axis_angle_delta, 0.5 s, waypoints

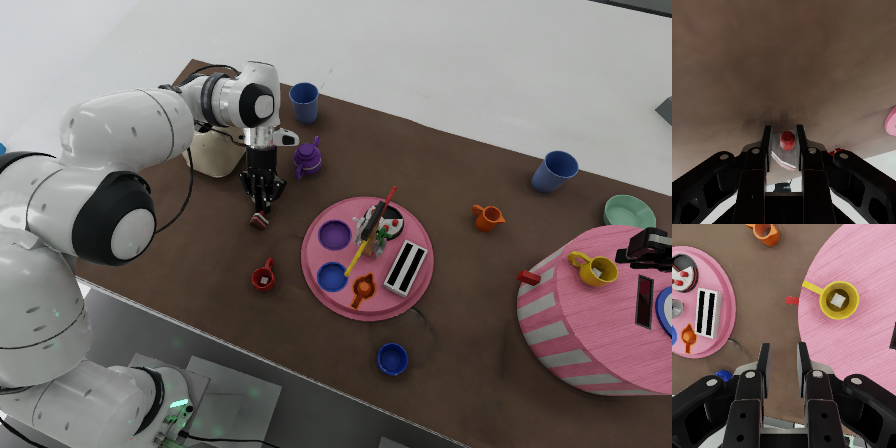R 482 -342 350, 22 25 -94, 7 -97 -24, 23. L 501 343 22, -61 -16 -78, -6 -97 25, 24. Camera 151 -4 859, 40 16 -90, 36 -93 -1

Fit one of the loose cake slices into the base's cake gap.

right position: 0.1 0.0 0.0; gripper: 2.3
left position: -0.5 -0.2 0.0; rotation: -0.36 -0.92 0.15 0.9; gripper: 2.4
